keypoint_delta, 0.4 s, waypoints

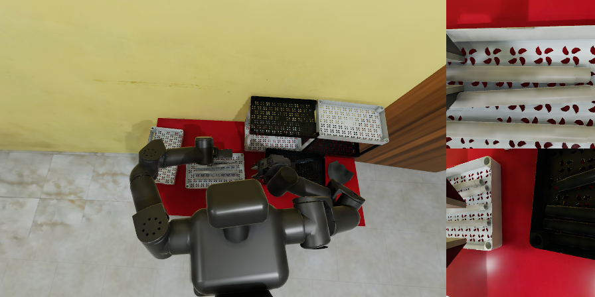R 145 1129 242, -37 93 0, -1 0 -100, 34. L -93 1272 338, -1 100 0, 0 0 -100, 27. Camera 1290, -1 95 31, 100 1 0

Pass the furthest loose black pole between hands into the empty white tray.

R500500500 L533388456586484480588485518
